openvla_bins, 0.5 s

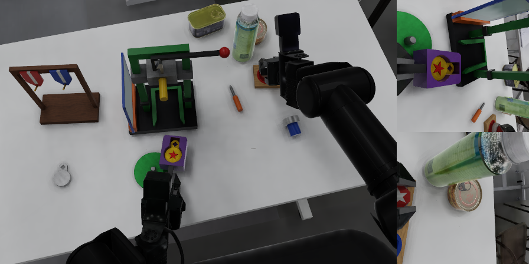R 182 -175 988, -12 -33 94, 98 -16 8, 26. L -65 110 876, 9 -52 85, 99 10 -5, 12. Camera 900, 0 -39 -92

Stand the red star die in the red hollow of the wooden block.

128 131 133 128 128 128 0 128 128 128 128 128 128 0
